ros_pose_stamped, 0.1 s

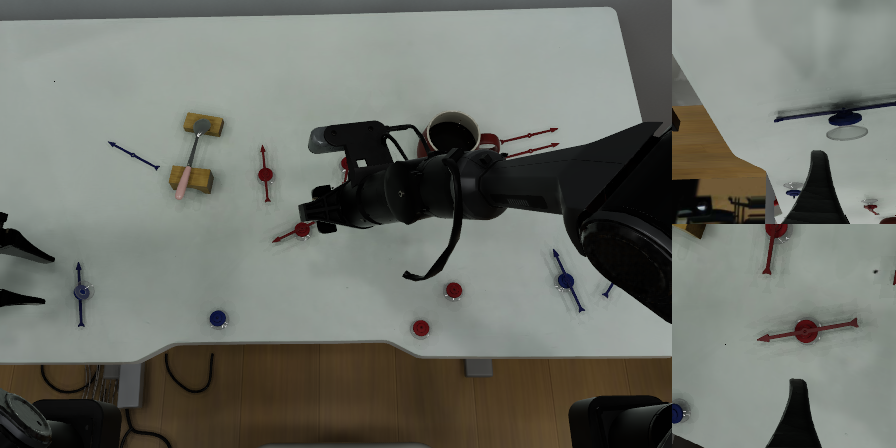R 291 2 135, 27 37 -89, 27 -92 -30, 51. L 224 409 63, -2 -58 -81, 100 -5 1, 52. Camera -1 5 855, 35 0 -94, -2 -100 -1
right_pose: {position: {x: 0.2909, y: 0.0022, z: 0.1348}, orientation: {x: -0.966, y: -0.110, z: -0.159, w: 0.174}}
right_gripper: {position: 0.0514}
left_pose: {position: {x: 0.2236, y: 0.4086, z: 0.0628}, orientation: {x: 0.693, y: 0.654, z: -0.217, w: 0.213}}
left_gripper: {position: 0.0516}

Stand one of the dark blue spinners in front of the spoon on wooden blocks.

right_pose: {position: {x: 0.2907, y: 0.0022, z: 0.1348}, orientation: {x: -0.966, y: -0.110, z: -0.159, w: 0.174}}
right_gripper: {position: 0.0525}
left_pose: {position: {x: 0.2161, y: 0.4004, z: 0.0624}, orientation: {x: 0.621, y: 0.704, z: -0.228, w: 0.259}}
left_gripper: {position: 0.0520}
